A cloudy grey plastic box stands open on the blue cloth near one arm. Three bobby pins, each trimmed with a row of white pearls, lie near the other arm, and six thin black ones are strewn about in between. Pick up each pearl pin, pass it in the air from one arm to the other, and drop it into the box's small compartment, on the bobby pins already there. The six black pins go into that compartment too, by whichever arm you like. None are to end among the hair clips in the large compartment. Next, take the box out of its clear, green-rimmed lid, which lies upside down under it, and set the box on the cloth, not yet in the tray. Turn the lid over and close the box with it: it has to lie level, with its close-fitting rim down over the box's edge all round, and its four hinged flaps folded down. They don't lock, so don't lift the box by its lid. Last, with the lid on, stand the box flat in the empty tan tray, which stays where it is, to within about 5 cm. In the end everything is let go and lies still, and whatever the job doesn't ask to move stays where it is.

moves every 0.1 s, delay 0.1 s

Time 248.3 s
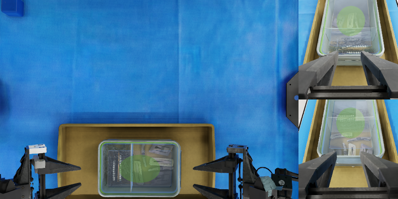C589 R526643208410543501501500600029 L465644209590543502501501400030

done
